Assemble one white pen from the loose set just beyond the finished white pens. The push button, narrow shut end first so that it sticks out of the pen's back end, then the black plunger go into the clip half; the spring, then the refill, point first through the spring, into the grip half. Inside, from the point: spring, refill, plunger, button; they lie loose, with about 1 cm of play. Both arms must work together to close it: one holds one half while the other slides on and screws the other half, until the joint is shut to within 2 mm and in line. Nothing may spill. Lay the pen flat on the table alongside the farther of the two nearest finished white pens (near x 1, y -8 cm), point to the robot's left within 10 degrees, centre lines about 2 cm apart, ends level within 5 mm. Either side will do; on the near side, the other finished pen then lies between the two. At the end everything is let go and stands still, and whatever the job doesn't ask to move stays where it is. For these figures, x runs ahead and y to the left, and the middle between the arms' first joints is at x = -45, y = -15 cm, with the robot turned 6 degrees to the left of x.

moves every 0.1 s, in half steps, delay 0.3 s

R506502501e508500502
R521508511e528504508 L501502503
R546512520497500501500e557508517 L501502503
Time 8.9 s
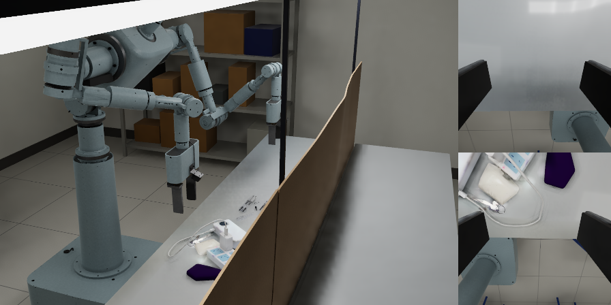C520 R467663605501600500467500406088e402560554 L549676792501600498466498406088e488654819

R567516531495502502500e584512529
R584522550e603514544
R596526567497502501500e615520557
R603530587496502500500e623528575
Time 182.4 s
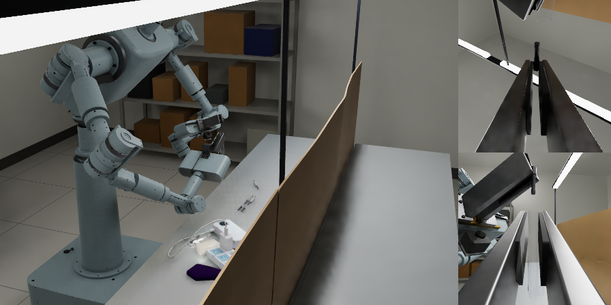C520 R493634685538454580590499456009e415617572 L492619685558457431578504563005e488652816

hold
L500504500
L502506501500498500500
L501506503
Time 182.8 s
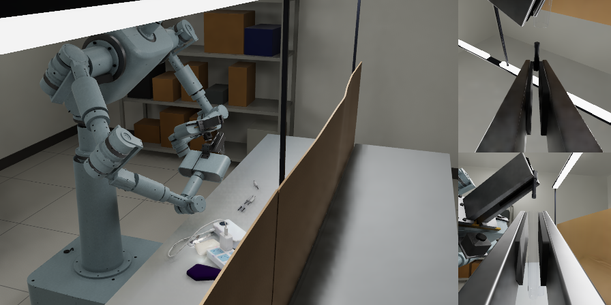C520 R493634685538454580590499456009e415617572 L492620686559457431577504563005e488652816

hold
L500504500
L500504500501500503500
L500504500
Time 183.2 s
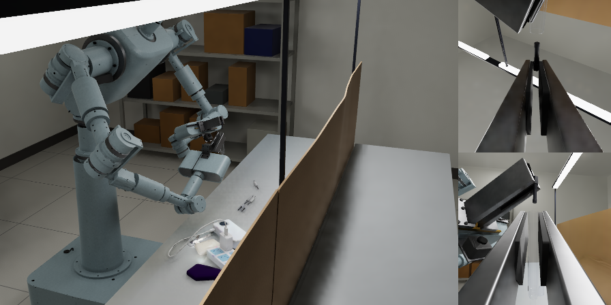C520 R493634685538454580590499456009e415617572 L493621686559457432577504564005e488652816

hold
hold
hold
hold
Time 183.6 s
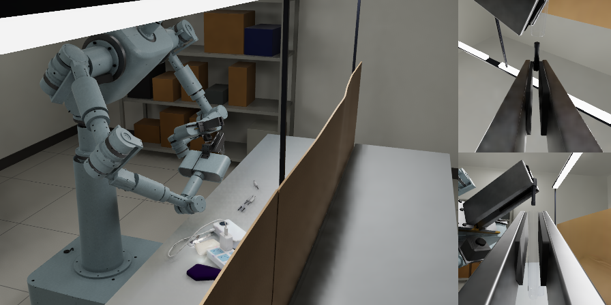C520 R493634685538454580590499456009e415617572 L492622686560458432577505564005e487653816

hold
L500504500
L500506500
L500506500
L500504500
L500504500
L500506500
L500506500
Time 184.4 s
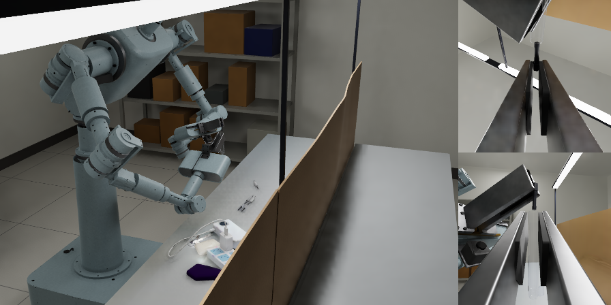C520 R493634685538454580590499456009e415617572 L493623686560458431577505564005e487653817

L500504500
hold
L498504499
L500506500
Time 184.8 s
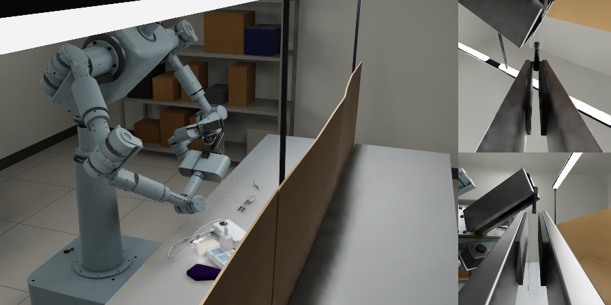C520 R493634685538454580590499456009e415617572 L493624686560458431577505564005e487653817

L500504500
L500504500
L500504500
hold
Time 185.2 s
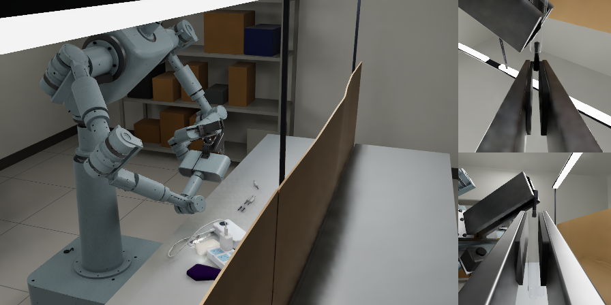C520 R493634685538454580590499456009e415617572 L493625686560458432577505564005e487653817

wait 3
L498502499
L496504500
L496504500
hold
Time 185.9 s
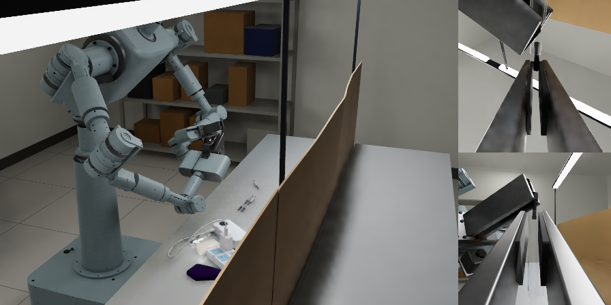C520 R493634685538454580590499456009e415617572 L493626686560458431577505564005e487653817

hold
hold
hold
hold
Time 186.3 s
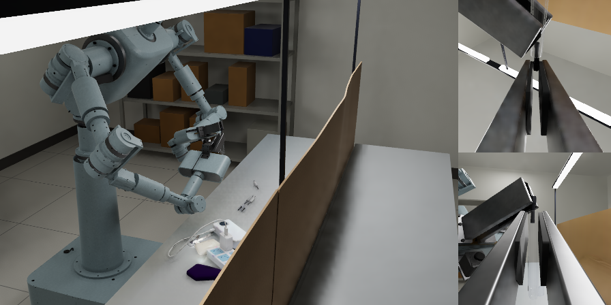C520 R493634685538454580590499456009e415617572 L492626686560458431577505564005e487653817

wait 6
L499500497
hold
hold
hold
hold
hold
L500502500500498500514
L500500500500498500508
hold
hold
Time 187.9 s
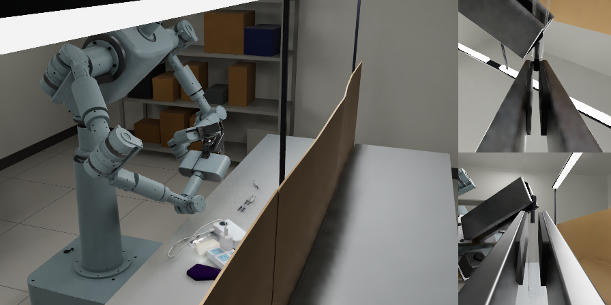C520 R493634685538454580590499456009e415617572 L492627686560458432576505564015e486653816

hold
hold
hold
hold
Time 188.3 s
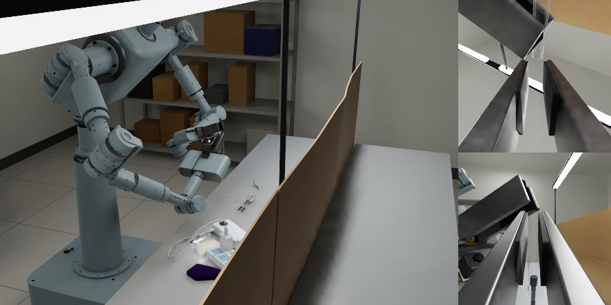C520 R493634685538454580590499456009e415617572 L492627686560458432576505564013e486653816

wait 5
L497494501
L496488503
L495482504500502500511
L496476507500500500511
L497484505
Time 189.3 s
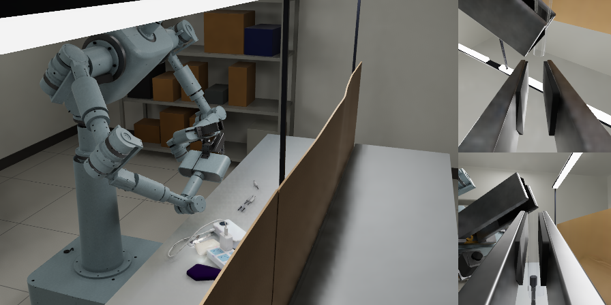C520 R493634685538454580590499456009e415617572 L491625686560458432576505564013e486653816

L496486503500500500518
L495476504500500500518
L497480505
L499492502
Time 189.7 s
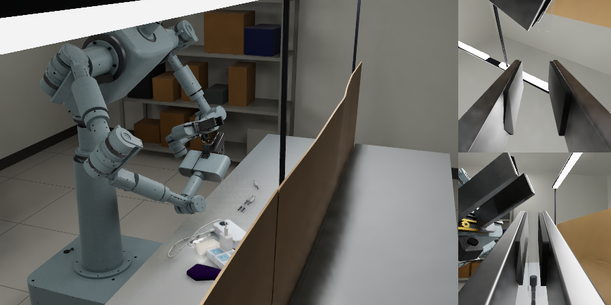C520 R493634685538454580590499456009e415617572 L490621687560458432576505564038e486653816

hold
hold
hold
L508506506502502505500e506498510
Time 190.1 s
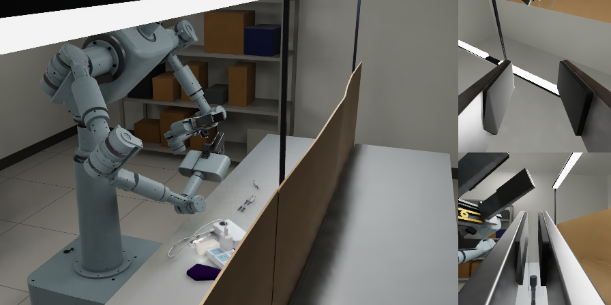C520 R493634685538454580590499456009e415617572 L490618687560458432576505564042e487653818

L529522522504504518500e515494535
L549540540506508535500e523488562
L558554556508510548500e531482582
L553558570509510555500e531474594
L538552573508510557500e528470597
L522542569507508551500e522468587
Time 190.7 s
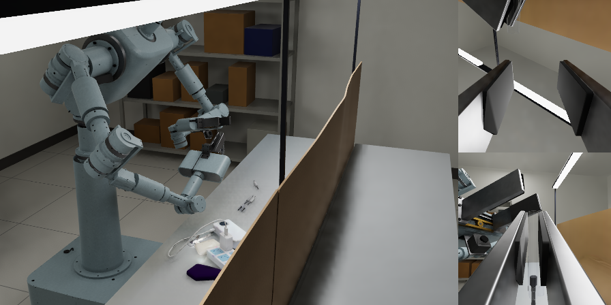C520 R493634685538454580590499456009e415617572 L499627695564478427577522561042e490651829

L508530557504506539500e515472569
L502516535501504523500e509482543
L501506514502502510500e504492518
hold
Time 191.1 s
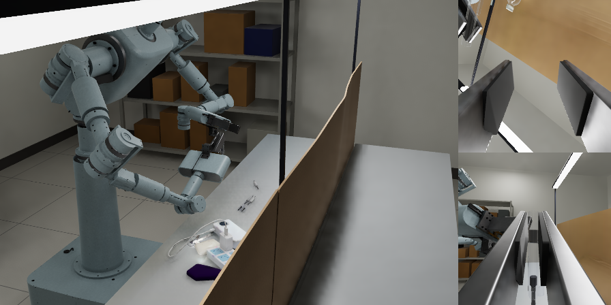C520 R493634685538454580590499456009e415617572 L504636709562506422567546557042e495646845

hold
hold
hold
L501504498e500500500
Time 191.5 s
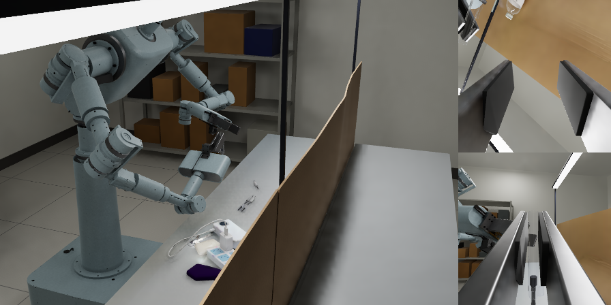C520 R493634685538454580590499456009e415617572 L504637711561509422566549557042e496643849

L504520497500502509500e503496504
L506542497501502519500e508490511
L510562498502502526500e511486513
L511578501502502535500e514482521
L516592509504500543500e515478526
L517600516502498551500e518474530
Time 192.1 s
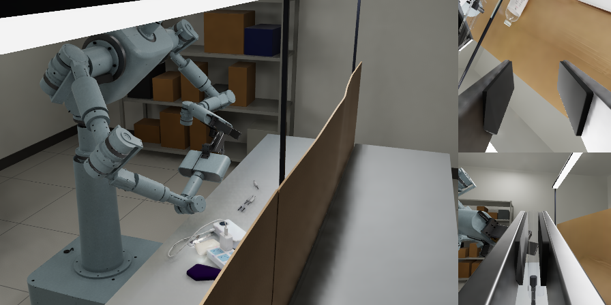C520 R493634685538454580590499456009e415617572 L505645710558517420560558556042e498642851

L518606526501492557500e519470533
L521608534503488563500e519468533
L521604541501482566500e518466535
L524596549499474570500e517464536
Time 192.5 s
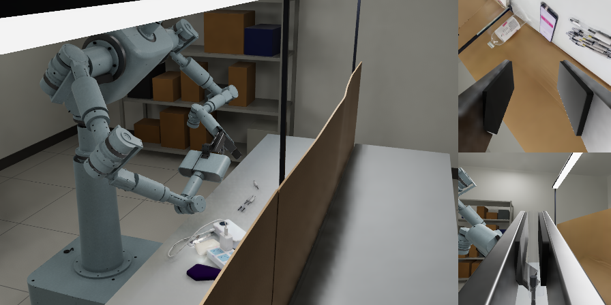C520 R493634685538454580590499456009e415617572 L508668713548540422531576558042e501636857

L523588555498470572500e514462537
L526574557496464571500e513460539
L528562558494458570500e511462535
L527548555493456569500e508462536
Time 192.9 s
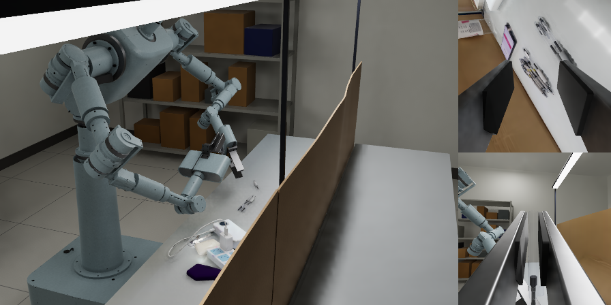C520 R493634685538454580590499456009e415617572 L511690723532562429476578557042e504629864

L529534552492454566500e506462535
L534522547490452561500e505464532
L533512540489454555500e505466530
L535504537489456551500e502470526
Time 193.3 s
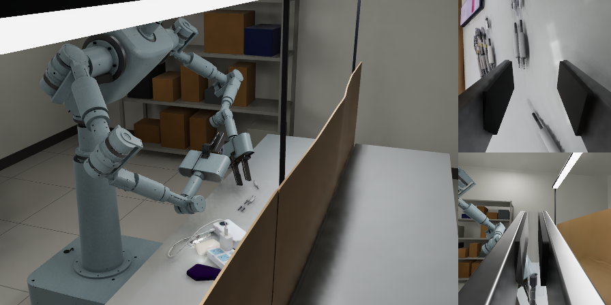C520 R493634685538454580590499456009e415617572 L516701735519572434422552535042e506621871

L536498531490460544500e501474523
L532494524492466536500e499478518
L526492519491470529500e499482515
L520494513493478521500e498486512
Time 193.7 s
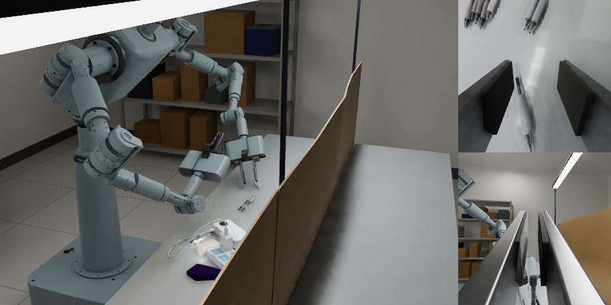C520 R493634685538454580590499456009e415617572 L523703742512573432402517501042e507615877

L513498509496490512500e499492506
L505498503e499498502
hold
hold
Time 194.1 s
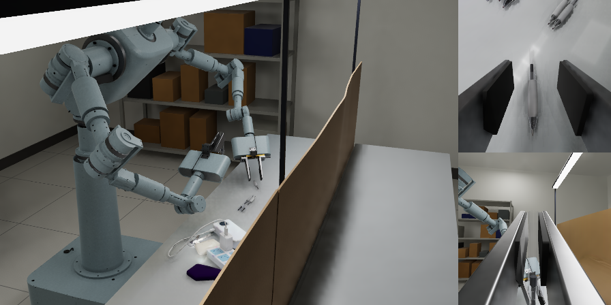C520 R493634685538454580590499456009e415617572 L527701745511571430401500484042e507612880

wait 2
R500502504e501502503
R501506514498498504500e503502504
R504514527494496508500e503502504
R503520540491496509500e506504506
R505524550488496510500e507506508
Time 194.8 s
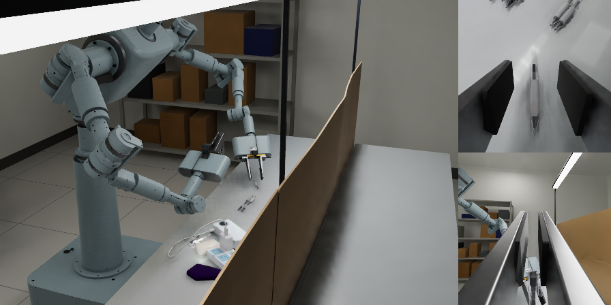C520 R493635686539455580590500457009e415617573 L527701745511571430401500484042e507611880

R504530561486496513500e509506509
R502534564483496516500e510506510
R502538569480494516500e510506510
R504538568481496515500e513510514
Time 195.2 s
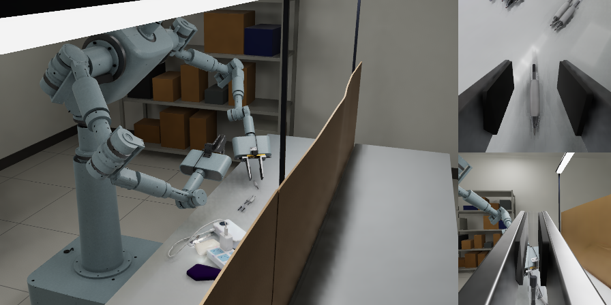C520 R494641697540466585591504459009e416618574 L527701745511571430401500484042e507611880

R503540565479500514500e514510517
R504540564476502515500e515508515
R506536557476502515500e514508517
R508534549477504513500e514510517
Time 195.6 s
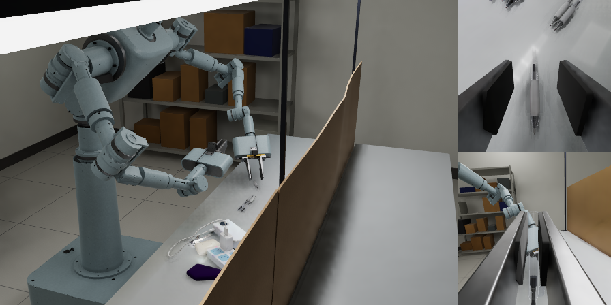C520 R495652711542486590591508459009e419620577 L527701745511571430401500484042e507611880

R511530542478508511500e515510519
R515526535479512509500e515510519
R518518526478514507500e515510519
R520514518480516507500e514508517
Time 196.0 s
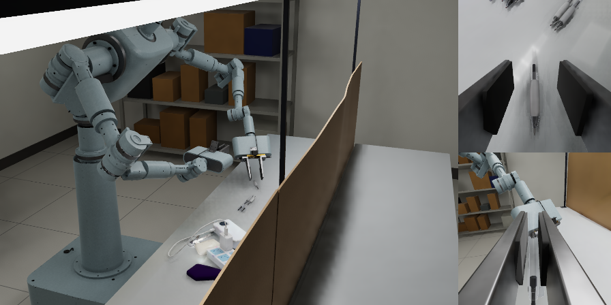C520 R498661722546508588588510453009e422622581 L527701745511571430401500484042e507611880

R524504511484516505500e513508518
R526496503485518503500e514506517
R524492497487518502500e512506516
R522486493490518502500e510506515
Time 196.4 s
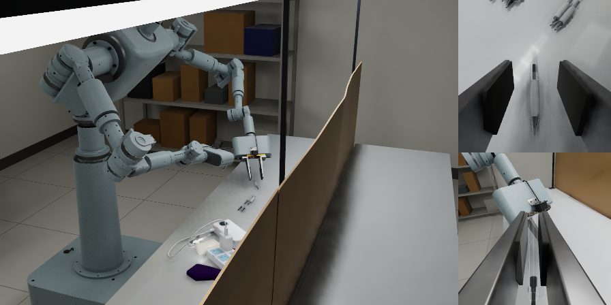C520 R503664726556524579581507441009e425624584 L527701745511571430401500484042e507611880

R522484489493518501500e510506515
R519482490494516499500e510504512
R516484488496514500500e508504511
R513484489498512499500e505504507
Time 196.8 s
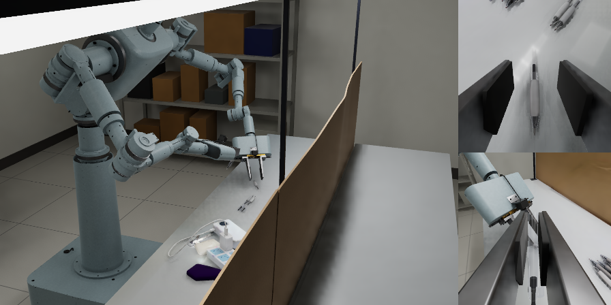C520 R509662723566531568571502429009e427625587 L527701745511571430401500484042e507611880

R509488491498510499500e505502507
R504494497e504502505
Re501502503
hold
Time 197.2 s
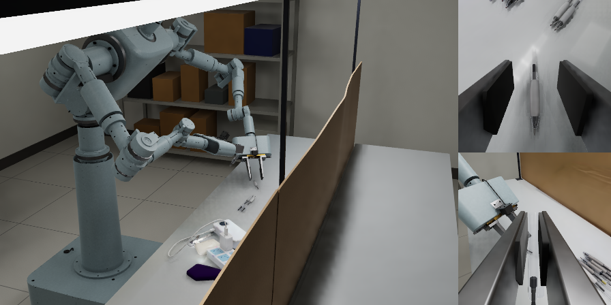C520 R512660721573533560563500423009e428626589 L527701745511571430401500484042e507611880

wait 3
R495510497489500494500
R488522496479500489500
R488520498481500490500
R489520499477500488500
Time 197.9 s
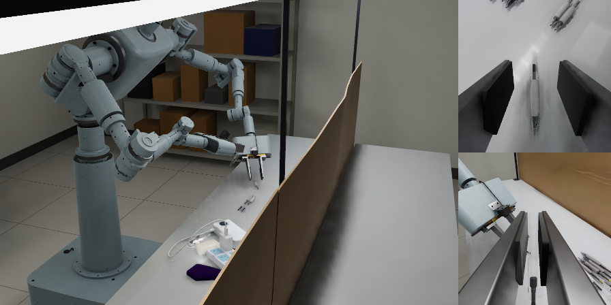C520 R512660720574534558563496422009e429626590 L527701745511571430401500484042e507611880

R490522497472502485500
R491514500484500491500
R491514500484498491500
R493522492475502487500
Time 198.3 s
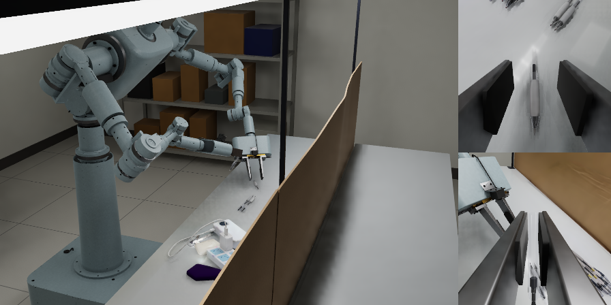C520 R510665719578536550560474424009e429628593 L527701745511571430401500484042e507611880

R495518497483500489500
R492520498481500490500
R490524493474502486500e511506522
R490514502484500491500e510502515
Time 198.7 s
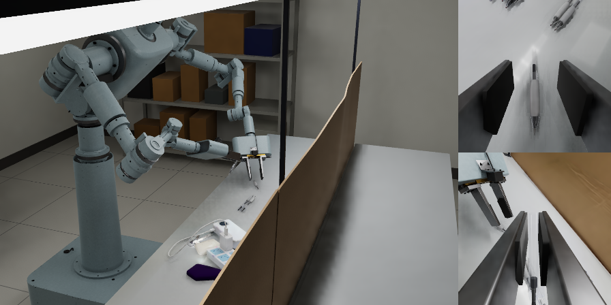C520 R508668718581537546558461429009e430630596 L527701745511571430401500484042e507611880

R491514500482500491500
R491520495475500484500
R491516500482498491500
R491516500482500491500
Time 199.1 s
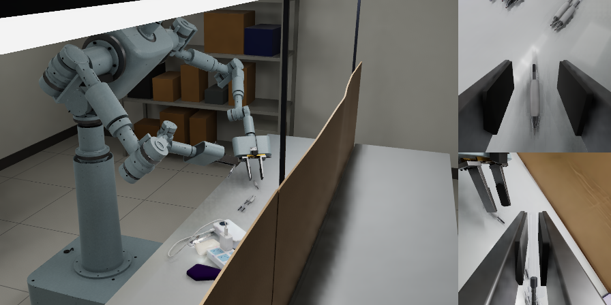C520 R507672717585536538553444436009e431632600 L527701745511571430401500484042e507611880

R489522494474502486500
R488518501482500491500
R493514501484500491500
R493518496479500489500e507506520
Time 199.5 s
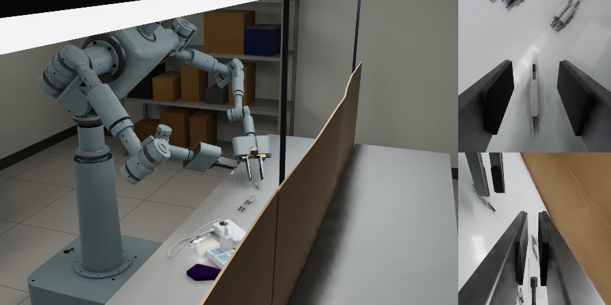C520 R505677716588534532546428448009e432635604 L527701745511571430401500484042e507611880

R491516500482500491500
R492514498482500491500
R495514497482500491500
R492514498484500491500
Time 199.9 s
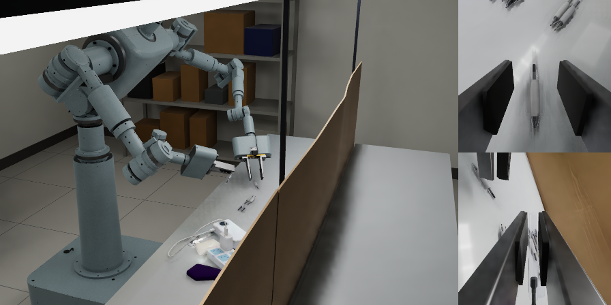C520 R503680715591532527541419458009e432637608 L527701745511571430401500484042e507611880

R493512501486500492500
R494512499488500493500
R494510499489500494500
R496510500489500494500
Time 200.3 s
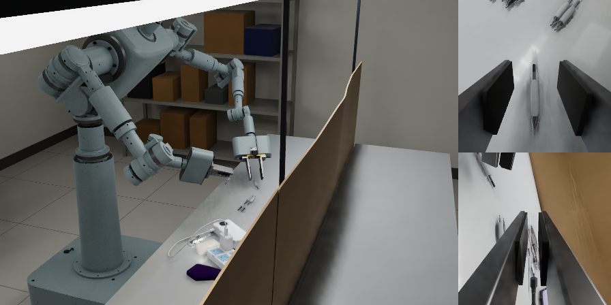C520 R502683714593528523535412469009e432639611 L527701745511571430401500484042e507611880

R496508500491500495500
R496506498491500495500
R496506498491500495500
R497506501495500497500
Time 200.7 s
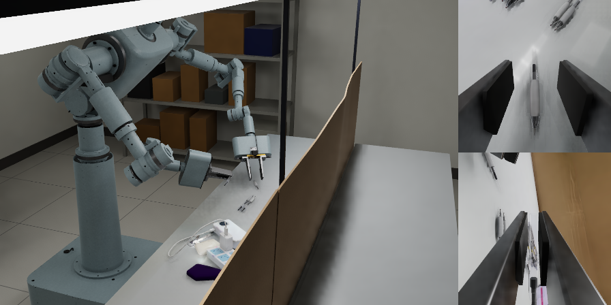C520 R501685714594526521531408476009e431640613 L527701745511571430401500484042e507611880

R497506501495500497500
R498504499493500496500
R498504499
R498504499496500498500
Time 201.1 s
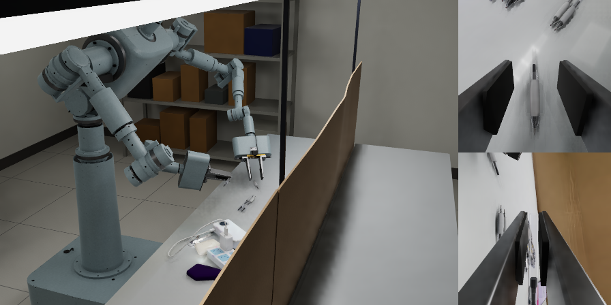C520 R500686714595524519528406481009e431641615 L527701745511571430401500484042e507611880

R498504499495500497500
R498504499495500497500
R496504498495500497500
R497504501495500497500
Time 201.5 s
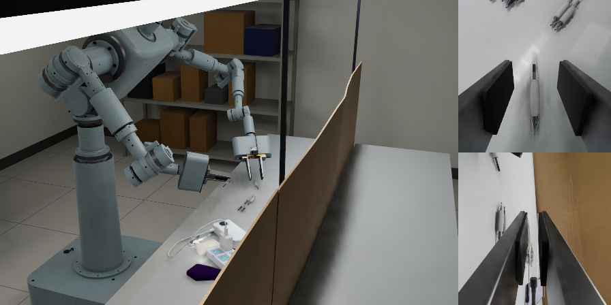C520 R500687713596523518526405484009e431642616 L527701745511571430401500484042e507611880

R497506501495500497500
R498506499495500497500
R498504499495500497500
R498504499
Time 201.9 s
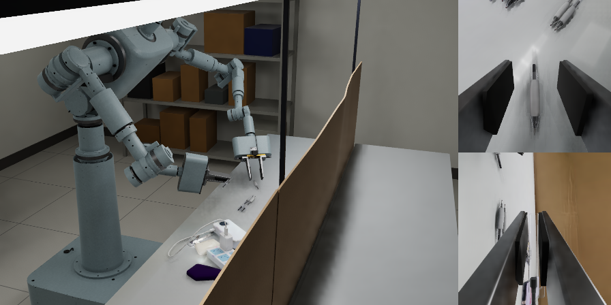C520 R500688713596522517524404488009e430642617 L527701745511571430401500484042e507611880

R498504499496500498500
hold
hold
hold
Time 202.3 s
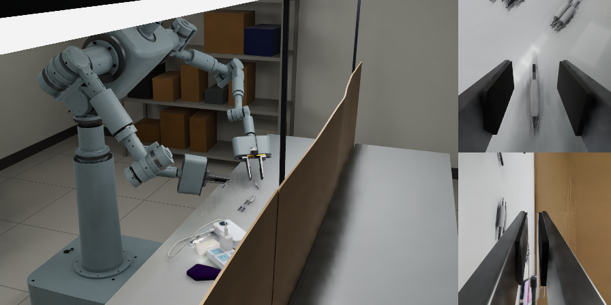C520 R499688713597521516522403492009e430643618 L527701745511571430401500484042e507611880

hold
L500500500500500500495
L500500500502500501495
L500500500502500501491
L501498498500500500491
L500500500500500500491
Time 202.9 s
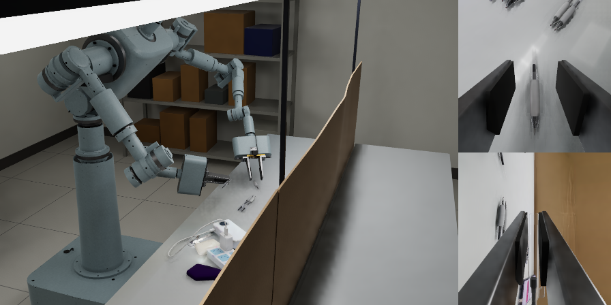C520 R499689713597521516522403492009e430643618 L528701745511571430401500484039e507611880

L499500502500500500491
L499500502500500500491
L500500500500500500494
hold
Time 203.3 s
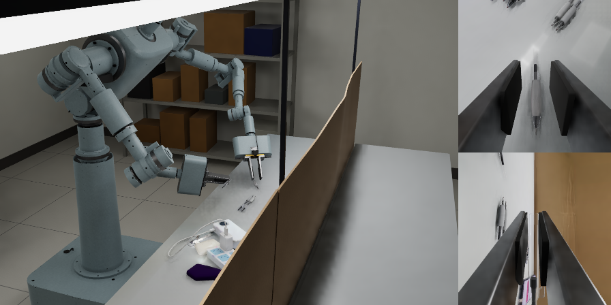C520 R499689713597521516522403492009e430643618 L528701745511571431401500484024e507611880

hold
hold
hold
L498506499
